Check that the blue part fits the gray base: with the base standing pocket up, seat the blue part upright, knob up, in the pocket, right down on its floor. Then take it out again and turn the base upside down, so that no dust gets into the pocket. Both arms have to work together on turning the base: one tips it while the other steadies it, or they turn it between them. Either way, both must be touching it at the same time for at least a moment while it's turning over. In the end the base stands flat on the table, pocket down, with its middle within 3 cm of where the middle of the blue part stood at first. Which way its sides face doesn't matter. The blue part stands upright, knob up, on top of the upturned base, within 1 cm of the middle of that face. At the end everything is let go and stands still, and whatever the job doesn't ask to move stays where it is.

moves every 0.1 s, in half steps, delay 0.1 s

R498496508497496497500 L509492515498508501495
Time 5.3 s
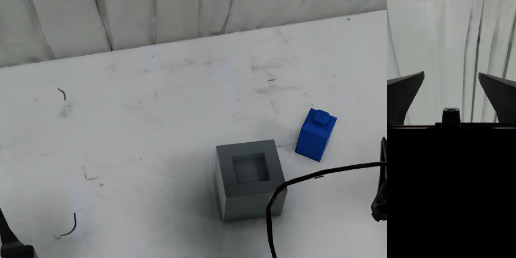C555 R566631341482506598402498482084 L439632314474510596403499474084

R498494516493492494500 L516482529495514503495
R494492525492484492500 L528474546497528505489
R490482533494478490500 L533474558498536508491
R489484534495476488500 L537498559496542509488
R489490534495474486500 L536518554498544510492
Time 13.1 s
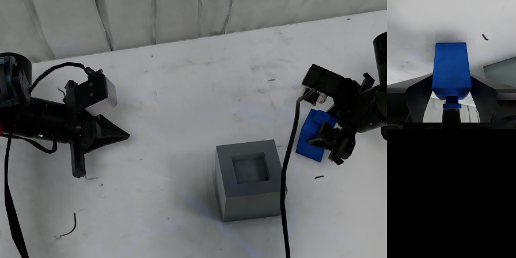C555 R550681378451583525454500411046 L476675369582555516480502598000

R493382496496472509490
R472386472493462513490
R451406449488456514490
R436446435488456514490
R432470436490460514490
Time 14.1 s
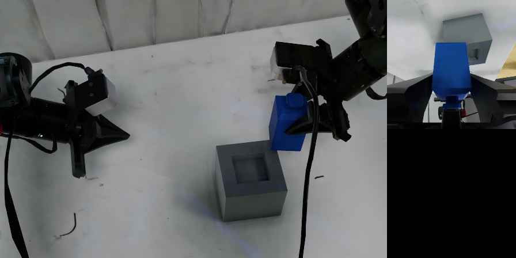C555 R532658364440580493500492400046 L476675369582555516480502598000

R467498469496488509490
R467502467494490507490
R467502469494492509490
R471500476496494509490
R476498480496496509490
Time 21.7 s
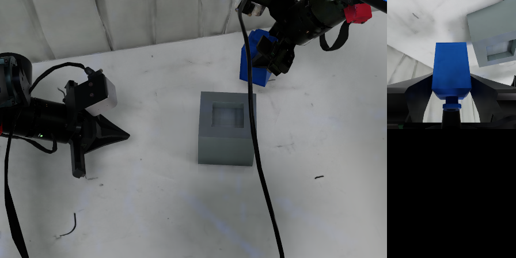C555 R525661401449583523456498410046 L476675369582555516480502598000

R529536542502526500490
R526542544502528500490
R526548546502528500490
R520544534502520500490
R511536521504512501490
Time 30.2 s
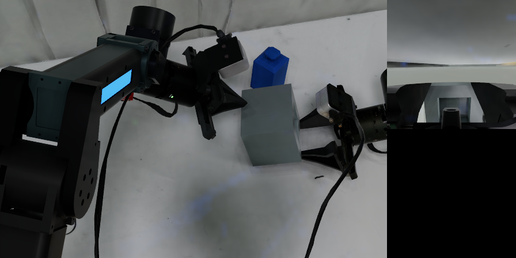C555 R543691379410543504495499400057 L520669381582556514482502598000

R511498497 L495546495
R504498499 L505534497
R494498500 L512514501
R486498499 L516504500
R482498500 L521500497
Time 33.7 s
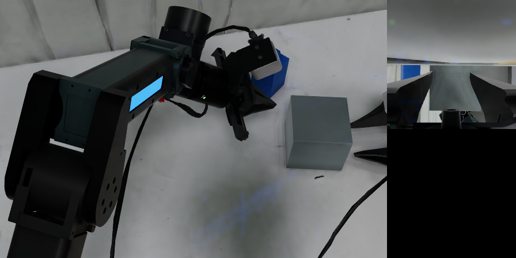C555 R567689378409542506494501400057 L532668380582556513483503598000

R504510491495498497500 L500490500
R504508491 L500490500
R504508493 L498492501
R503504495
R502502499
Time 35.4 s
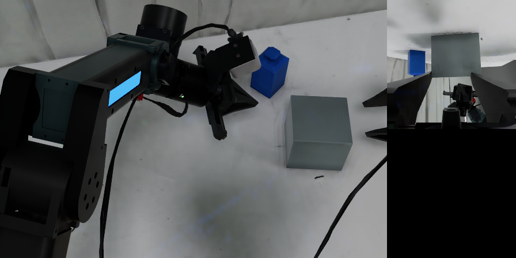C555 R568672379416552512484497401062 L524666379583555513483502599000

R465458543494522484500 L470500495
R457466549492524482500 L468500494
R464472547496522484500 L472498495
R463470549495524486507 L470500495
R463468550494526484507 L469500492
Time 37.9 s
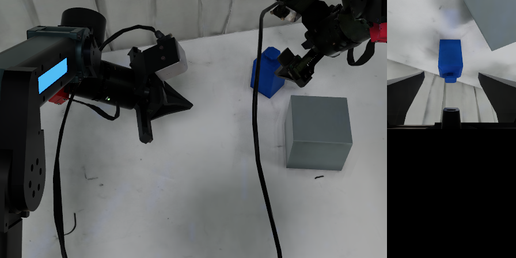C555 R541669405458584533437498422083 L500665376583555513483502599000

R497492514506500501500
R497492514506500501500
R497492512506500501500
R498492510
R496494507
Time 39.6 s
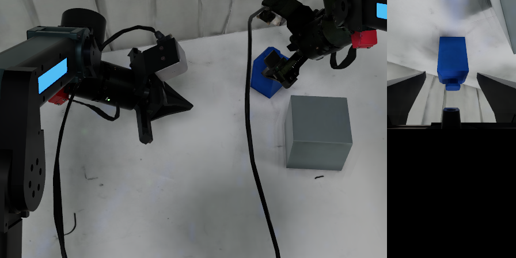C555 R536676410457583535437500422076 L500665376583555513484502599000

R494520509
R496516509
R496514509
R496516507
R496516507
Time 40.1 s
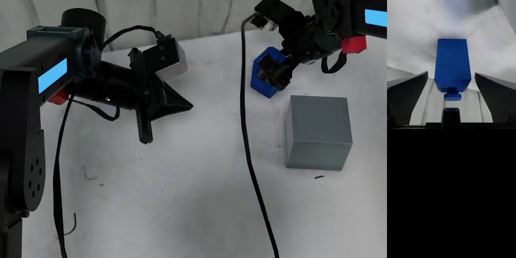C555 R533680412457583535437500422072 L500665376583555513484502599000

R496512507
R499508504
R501504502
R503504503500502500460
R504504501500502500460
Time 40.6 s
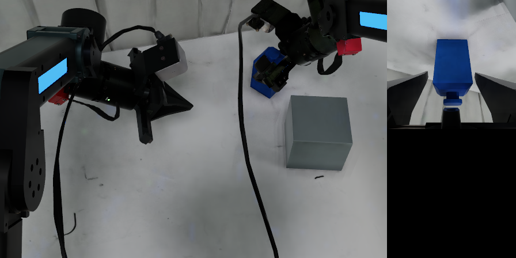C555 R532682413457583535437500422065 L500665376583555513484502599000

R504504501500500498460
R504504501500500498460
R504504501500500498460
R502504499500500498460
R502502499
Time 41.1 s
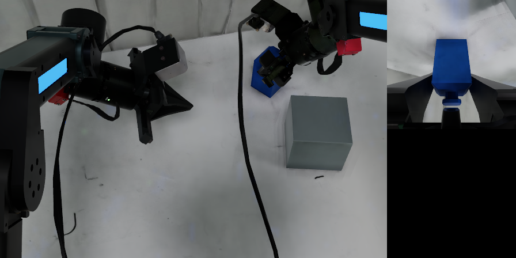C555 R532682413457583535437500423046 L500665376583555513484502599000

R502502500
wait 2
R502480499
R502456499
R500416498
R493378502
R502372484
R513388458
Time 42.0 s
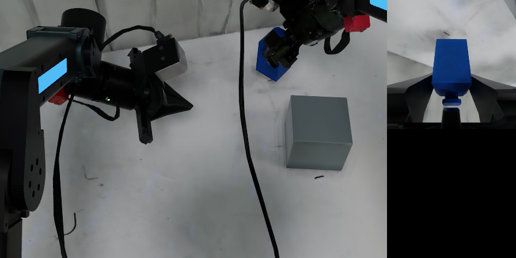C555 R534667413459584536436502423046 L500665376583555513484502599000

R524434438
R526470430
R524488430
R522484435502496507490
R521480439504496507490
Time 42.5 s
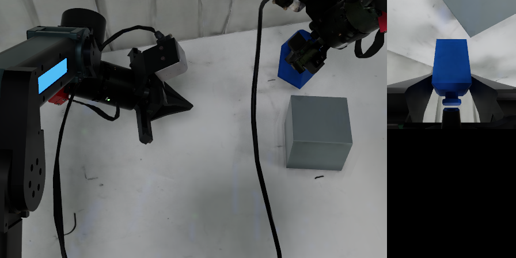C555 R541658397460585534436500423046 L500665376583555513484502599000

R518482445505498505490
R509484463505498505490
R505488472505496505490
R504494474505496505490
R502496474502498507490
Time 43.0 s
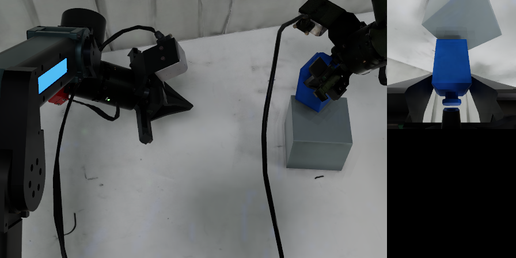C555 R547658386460585535436501423046 L500665376583555513484502599000

R501492480504498507490
R500490485504498507490
R497490489505496505490
R497490489503496505490
R497488489503496505490
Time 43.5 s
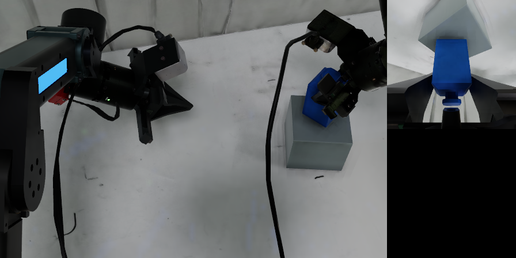C555 R549660381460585535436501423046 L500665376583555513484502599000

R497488489502498507490
R494490490502498507490
R493488496502498507490
R492484500504498507490
R489484501505498505490
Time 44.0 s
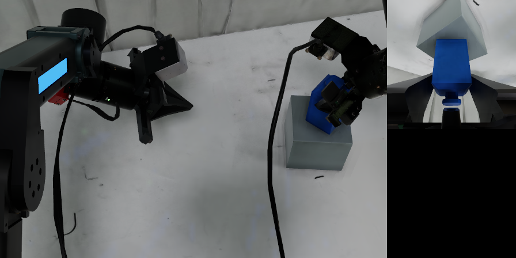C555 R550661379460585535436501423046 L500665376583555513484502599000

R489484501503496505490
R489486501503498505490
R489486501503498505490
R491488502
R494492500
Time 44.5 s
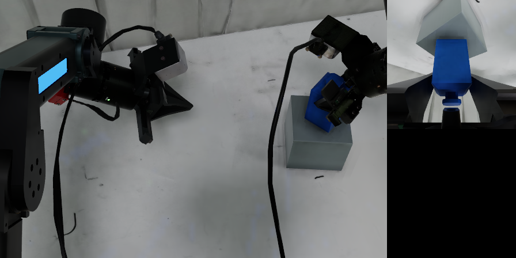C555 R550660379459584536436501423046 L500665376583555513484502599000

R498496501
hold
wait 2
R500504502
R499508504
R500514502
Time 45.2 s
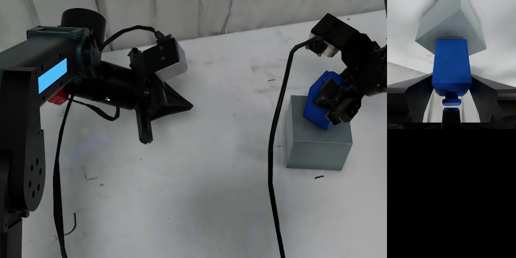C555 R549660379458583536437501423046 L500665376583555513484502599000

R500518500
R500514498
R501510496
R501508496498500501532
R501508496498500501532
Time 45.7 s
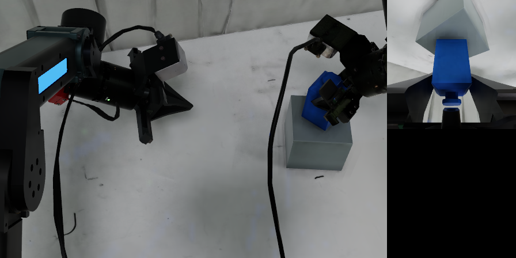C555 R549661380457583537437502423048 L500665376583555513484502599000

R503506497498500500526
R503506497498500500507
R503504497
R502504499
hold
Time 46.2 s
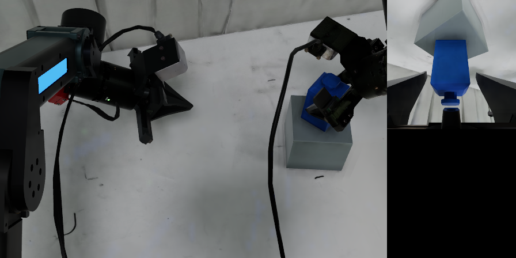C555 R549662380457583536437501423076 L500665376583555513484502599000

hold
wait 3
R508482492
R516464484
R529434474
R534416469
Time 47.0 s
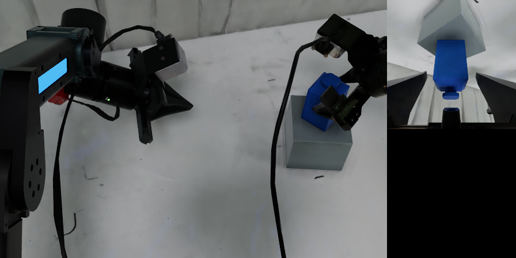C555 R552658377457583536436500423076 L500665376583555513484502599000

R535404467
R531402467
R518440478
R505480489
R500502494
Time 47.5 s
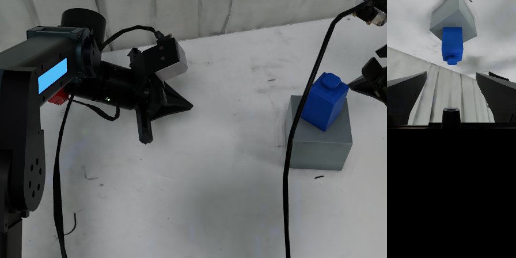C555 R558639372457583536436501423076 L500665376583555513484502599000

hold
hold
hold
hold
hold
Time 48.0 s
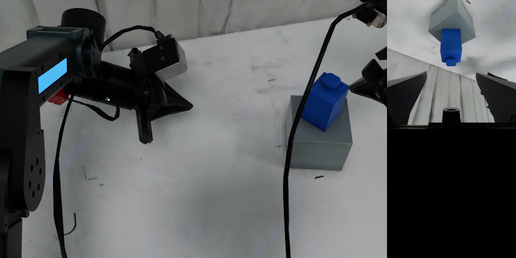C555 R558639372457583536437500423076 L500665376583555513484502599000

hold
hold
hold
hold
hold
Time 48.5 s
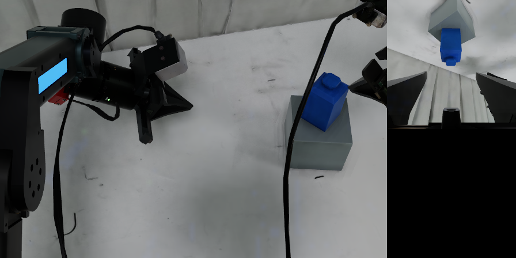C555 R558639372457583536437500423076 L500665376583555513484502599000

hold
hold
hold
hold
hold
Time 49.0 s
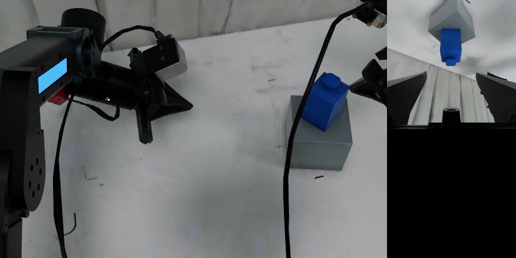C555 R558639372457583536437500423076 L500665376583555513484502599000

done
